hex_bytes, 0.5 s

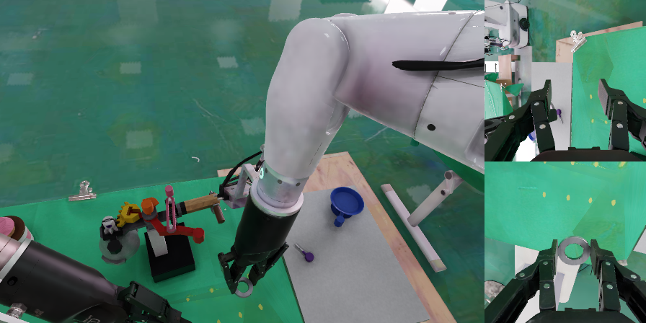R 42 550 189, -12 98 -14, 91 17 38, 37. L -64 505 93, 77 62 -17, -64 75 -19, 53. Camera 763, 6 75 65, 100 -7 0

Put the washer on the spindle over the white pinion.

800800801800800800C037837A28899D97723C66F7
